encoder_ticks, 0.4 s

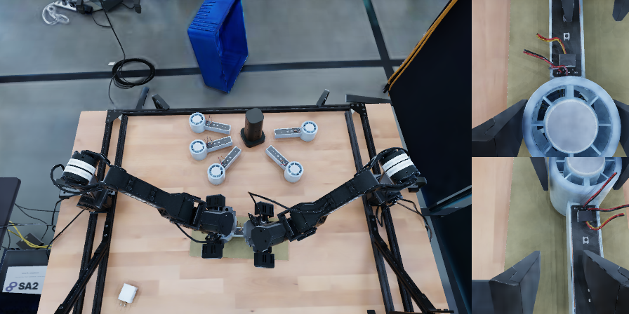R joints 24 109 64 -12 14 21, -126 -30 51, 4 57 -82, 100 -6 1, 31. L joints -16 107 64 -20 -6 -11, -102 48 44, -2 -45 -89, -100 6 -1, 59. Camera -307 14 1035, 42 -1 -91, -2 -100 0
2318,3290,2772,1914,2213,2285,31,1867,3268,2774,1825,1978,1924,59

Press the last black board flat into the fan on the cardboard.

2351,3151,2697,1833,2231,2318,32,1867,3268,2774,1825,1978,1924,43
